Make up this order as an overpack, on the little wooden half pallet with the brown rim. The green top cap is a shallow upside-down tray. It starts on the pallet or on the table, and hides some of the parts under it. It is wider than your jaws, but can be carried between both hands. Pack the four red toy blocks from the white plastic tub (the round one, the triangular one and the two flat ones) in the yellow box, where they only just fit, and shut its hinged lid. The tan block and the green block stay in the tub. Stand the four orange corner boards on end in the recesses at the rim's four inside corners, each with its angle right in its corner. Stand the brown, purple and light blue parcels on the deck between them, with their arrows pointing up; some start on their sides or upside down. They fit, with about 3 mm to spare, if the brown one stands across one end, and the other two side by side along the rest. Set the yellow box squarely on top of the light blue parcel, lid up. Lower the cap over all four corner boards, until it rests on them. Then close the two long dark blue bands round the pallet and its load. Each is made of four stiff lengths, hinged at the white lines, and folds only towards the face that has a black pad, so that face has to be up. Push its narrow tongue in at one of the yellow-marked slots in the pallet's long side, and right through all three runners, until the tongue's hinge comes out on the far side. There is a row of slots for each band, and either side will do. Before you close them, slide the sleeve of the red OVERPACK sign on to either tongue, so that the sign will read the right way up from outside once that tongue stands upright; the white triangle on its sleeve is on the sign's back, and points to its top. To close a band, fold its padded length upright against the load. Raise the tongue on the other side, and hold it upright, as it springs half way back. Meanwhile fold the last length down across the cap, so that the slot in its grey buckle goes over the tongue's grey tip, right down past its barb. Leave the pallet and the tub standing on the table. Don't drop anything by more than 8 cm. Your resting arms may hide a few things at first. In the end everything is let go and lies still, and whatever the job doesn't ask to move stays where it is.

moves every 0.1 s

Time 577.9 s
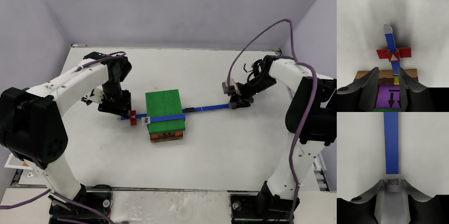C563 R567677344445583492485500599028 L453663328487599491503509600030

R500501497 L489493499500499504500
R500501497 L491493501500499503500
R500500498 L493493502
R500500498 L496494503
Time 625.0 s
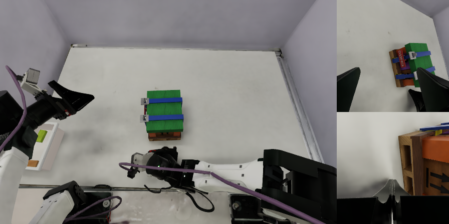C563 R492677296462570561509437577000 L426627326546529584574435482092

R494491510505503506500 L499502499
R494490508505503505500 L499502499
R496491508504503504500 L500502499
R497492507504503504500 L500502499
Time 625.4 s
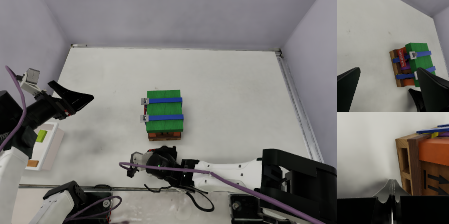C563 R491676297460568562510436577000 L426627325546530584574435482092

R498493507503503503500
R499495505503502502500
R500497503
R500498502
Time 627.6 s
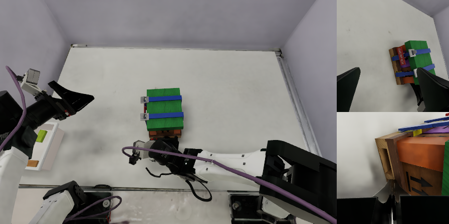C563 R494674306462567564512435575000 L426628325546530584574435483092

R491492506501500504500
R491492507501500504500
R491492507501500504500
R491492506501500504500
R491492505501500503500
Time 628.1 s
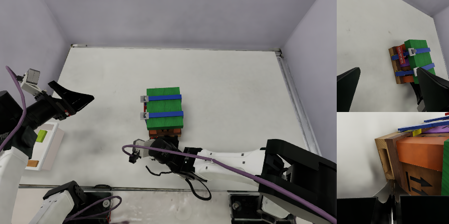C563 R493674307462567564512435575000 L426628325546530584574435483092

R492493503501499503500
R493494501501499503500
R497497500
hold
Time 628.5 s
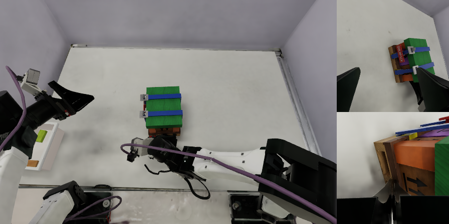C563 R491672308460565565514435574000 L426628325546530584574435483092

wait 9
R501501499
R502501499
R502501499
R502501499
R506501493499501498500
R511502488498503496500
R518495481499504494500
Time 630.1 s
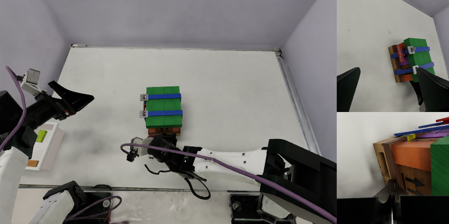C563 R491671308460565565515435574000 L426628325546530584574435483092

R525491476500507493500
R526480478495506496500
R526472484491505500500
R531456492488507504500
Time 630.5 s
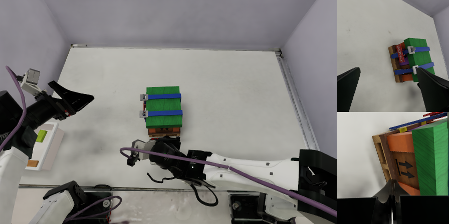C563 R495661303459564565518436575000 L426628325546530584574435483092

R532442496487509507500
R532432497485510513500
R531429497484511519500
R546455498478515526521
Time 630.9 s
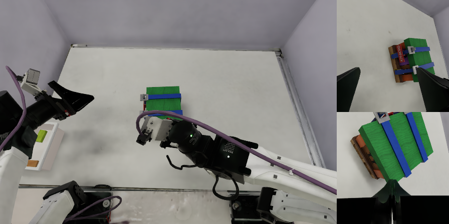C563 R503635305452558566540447575001 L426628325546530584574435483092

R557481499473518531521
R561499503472519538539
R558508504472517542522
R552511504472515545535
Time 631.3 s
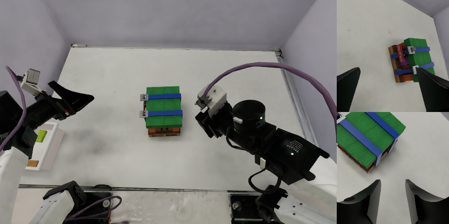C563 R527628310449548571573481565043 L426628325546530584574435483092

R548507505474514547522
R547500508476513548540
R547494509478512549528
R549494512478513548524
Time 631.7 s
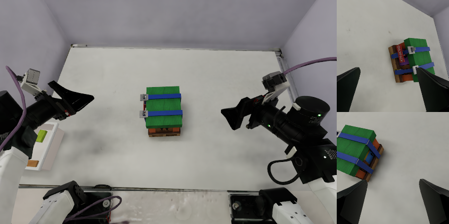C563 R550626316452534580587525542087 L426628325546530584574435483092

R551497514479513548507
R544507512481510539500
R538514510483509530500
R516512503488502520500
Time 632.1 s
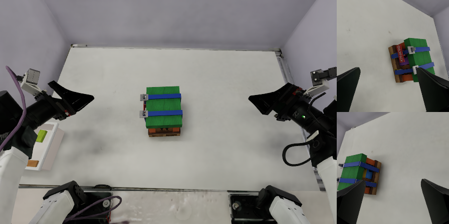C563 R570627322459530586579558518091 L426628325546530584574435483092

R500508498493497513500
R491503496496495508500
R490504497496495506500
R492507497495496505500
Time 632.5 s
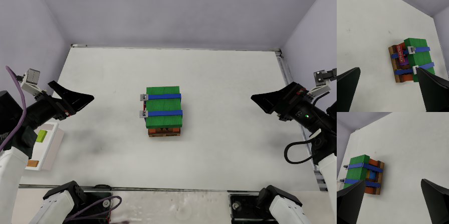C563 R570627322457528585576562518091 L426628325546530584574435483092

R493507497495497505500
R494507497496497505500
R495506497496498504500
R497505498497499502500
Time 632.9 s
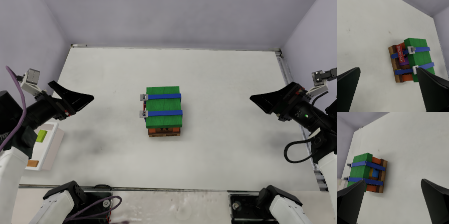C563 R569627322454528584574565519091 L426628325546530584574435483092

R498505498
R499504498
R499504499
R500503499
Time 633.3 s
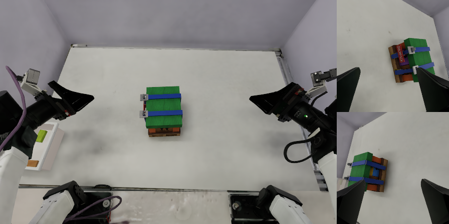C563 R569628321453529583573566518091 L426628325546530584574435483092

hold
hold
hold
hold
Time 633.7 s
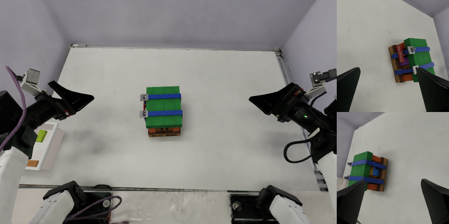C563 R569628321453530583573566518091 L426628325546530584574435483092

hold
hold
hold
hold
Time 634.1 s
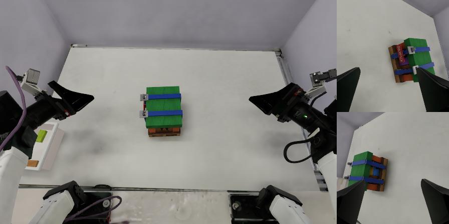C563 R569628321453530583573566518091 L426628325546530584574435483092

hold
hold
hold
hold
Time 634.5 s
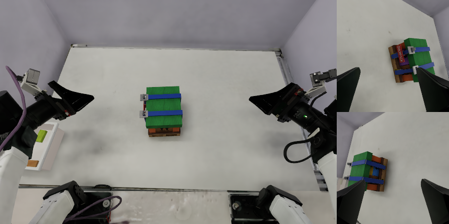C563 R569628321453530583573566517091 L426628325546530584574435483092

hold
hold
hold
hold
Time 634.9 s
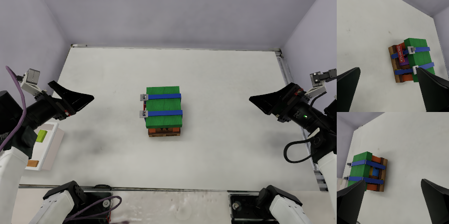C563 R569629321453530583573566517091 L426628325546530584574435483092

done
